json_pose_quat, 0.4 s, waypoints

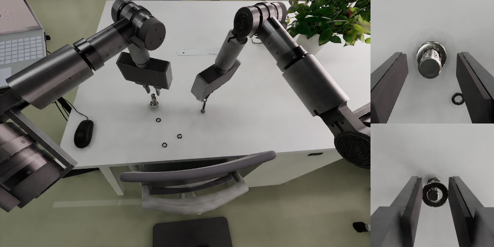R 610 -37 83, 16 13 -98, 60 -80 -1, 18. L 648 151 85, 19 -8 -98, -35 -94 1, 32. Camera 207 97 560, 52 -9 -85, -10 -99 5
{"right": {"position": [0.610, -0.037, 0.083], "rotation": [0.036, -0.944, -0.314, -0.097], "gripper": 0.018}, "left": {"position": [0.648, 0.151, 0.085], "rotation": [0.021, 0.979, -0.176, 0.101], "gripper": 0.032}}

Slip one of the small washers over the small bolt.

{"right": {"position": [0.607, -0.035, 0.080], "rotation": [0.039, -0.940, -0.325, -0.101], "gripper": 0.015}, "left": {"rotation": [0.024, 0.979, -0.175, 0.102]}}
